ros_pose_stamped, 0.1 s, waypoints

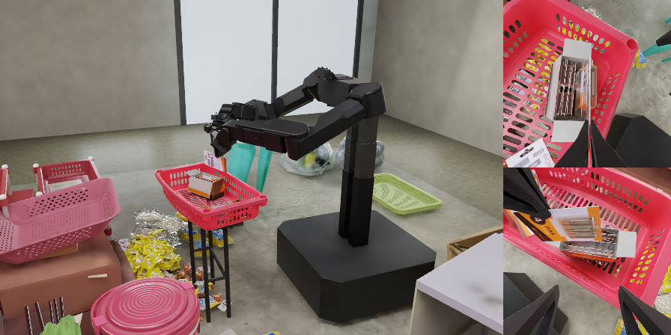R 508 -186 199, 44 43 -79, 65 -76 -5, 62. L 546 -69 188, 18 -56 -81, -79 -57 22, 2. Camera 1013 1695 797, -31 -89 -34, -94 33 0
right_pose: {position: {x: 0.5082, y: -0.1856, z: 0.1993}, orientation: {x: -0.890, y: -0.322, z: -0.294, w: 0.134}}
right_gripper: {position: 0.0624}
left_pose: {position: {x: 0.5464, y: -0.0691, z: 0.1883}, orientation: {x: 0.859, y: -0.405, z: 0.212, w: 0.229}}
left_gripper: {position: 0.0019}

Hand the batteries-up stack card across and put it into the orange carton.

right_pose: {position: {x: 0.5029, y: -0.1897, z: 0.1998}, orientation: {x: -0.889, y: -0.323, z: -0.294, w: 0.140}}
right_gripper: {position: 0.0634}
left_pose: {position: {x: 0.5540, y: -0.0971, z: 0.1857}, orientation: {x: 0.845, y: -0.454, z: 0.234, w: 0.156}}
left_gripper: {position: 0.0000}
